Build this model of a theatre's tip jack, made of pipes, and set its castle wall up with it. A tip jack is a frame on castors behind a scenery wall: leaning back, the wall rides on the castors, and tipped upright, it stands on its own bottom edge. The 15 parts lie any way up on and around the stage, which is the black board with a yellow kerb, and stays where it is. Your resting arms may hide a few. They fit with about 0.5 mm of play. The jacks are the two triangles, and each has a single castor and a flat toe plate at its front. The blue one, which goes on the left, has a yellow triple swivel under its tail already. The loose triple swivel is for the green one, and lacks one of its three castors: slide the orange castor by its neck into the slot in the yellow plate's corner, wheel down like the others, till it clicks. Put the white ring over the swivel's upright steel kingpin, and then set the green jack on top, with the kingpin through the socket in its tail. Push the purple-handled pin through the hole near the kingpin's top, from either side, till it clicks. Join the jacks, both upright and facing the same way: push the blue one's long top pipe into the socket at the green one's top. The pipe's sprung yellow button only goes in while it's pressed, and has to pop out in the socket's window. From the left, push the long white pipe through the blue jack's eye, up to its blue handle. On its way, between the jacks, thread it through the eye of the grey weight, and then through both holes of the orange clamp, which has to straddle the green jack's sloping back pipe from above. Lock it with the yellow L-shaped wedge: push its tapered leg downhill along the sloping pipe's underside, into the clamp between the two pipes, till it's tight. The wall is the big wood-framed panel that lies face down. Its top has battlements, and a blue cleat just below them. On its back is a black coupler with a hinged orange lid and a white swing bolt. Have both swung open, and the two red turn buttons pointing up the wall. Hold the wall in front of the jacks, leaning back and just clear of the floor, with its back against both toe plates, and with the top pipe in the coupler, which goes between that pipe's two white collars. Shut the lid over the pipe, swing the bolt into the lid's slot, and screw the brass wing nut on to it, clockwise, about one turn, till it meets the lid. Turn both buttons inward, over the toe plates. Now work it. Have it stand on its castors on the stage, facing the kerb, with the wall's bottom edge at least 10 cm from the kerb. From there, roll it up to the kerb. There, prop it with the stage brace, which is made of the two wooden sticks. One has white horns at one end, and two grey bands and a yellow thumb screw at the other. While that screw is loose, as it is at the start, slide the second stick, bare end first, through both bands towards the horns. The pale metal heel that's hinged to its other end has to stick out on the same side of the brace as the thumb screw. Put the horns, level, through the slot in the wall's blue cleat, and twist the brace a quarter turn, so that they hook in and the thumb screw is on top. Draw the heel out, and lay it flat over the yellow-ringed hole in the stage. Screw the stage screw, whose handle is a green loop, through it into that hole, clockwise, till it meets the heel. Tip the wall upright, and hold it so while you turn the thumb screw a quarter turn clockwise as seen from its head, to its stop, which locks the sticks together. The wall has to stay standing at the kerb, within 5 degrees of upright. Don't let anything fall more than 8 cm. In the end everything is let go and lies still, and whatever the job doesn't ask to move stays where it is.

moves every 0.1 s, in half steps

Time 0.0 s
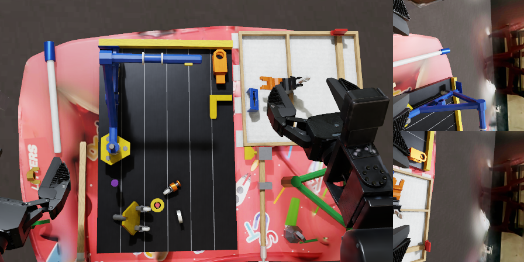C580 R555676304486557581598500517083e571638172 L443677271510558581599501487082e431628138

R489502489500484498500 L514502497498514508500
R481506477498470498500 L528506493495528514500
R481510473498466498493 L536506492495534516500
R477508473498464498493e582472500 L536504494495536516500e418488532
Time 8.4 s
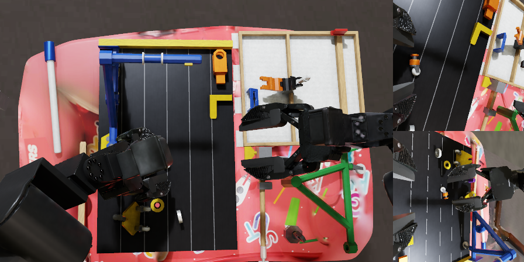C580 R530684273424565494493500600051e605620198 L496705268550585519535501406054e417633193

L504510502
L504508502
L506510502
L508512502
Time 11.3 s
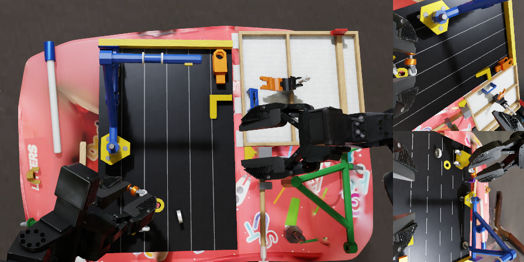C580 R530684273424565494493500600051e605620198 L485692253547578541586469459035e440636154

L478490467489466489490e541482444
L474490467489466489490
L478494467489466489490
L483496471492472490490
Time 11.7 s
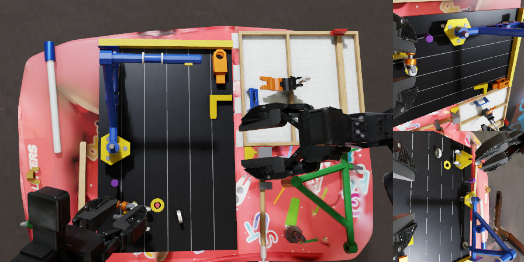C580 R530684273424565494493500600051e605620198 L481690247543577546590460483035e446632144

L483496479494480492490
L491504484496486494490
L498510490496488496490
L503514488496490496490
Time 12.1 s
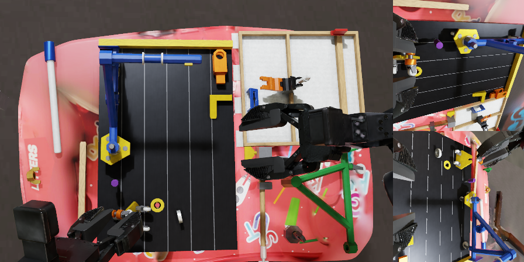C580 R530684273424565494493500600051e605620198 L480691244541577548590456494035e445630139

L504512492498492498490
L503514490496492498490e485492487
L505512490496492496490e481492489
L502510492
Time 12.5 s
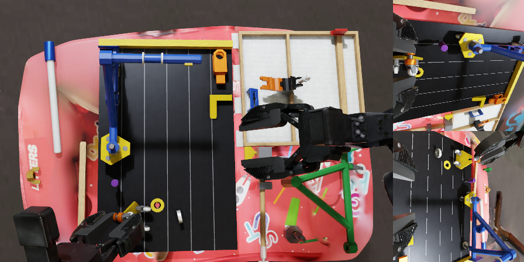C580 R530684273424565494493500600051e605620198 L480693243539577549589455500035e443628136

L502504496
hold
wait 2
L504506498502502498490
L506510496
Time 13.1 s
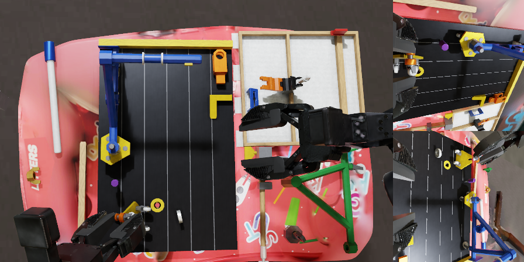C580 R530684273424565494493500600051e605620198 L481694242540577550589454499035e442628136

L504512492500504500490
L504506496e466498502
Le470498501
hold
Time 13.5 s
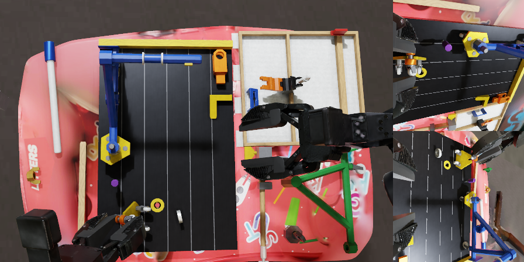C580 R530684273424565494493500600051e605620198 L481695241541577549589454498035e438628136

hold
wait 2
L502502500
L502504500
L502506500
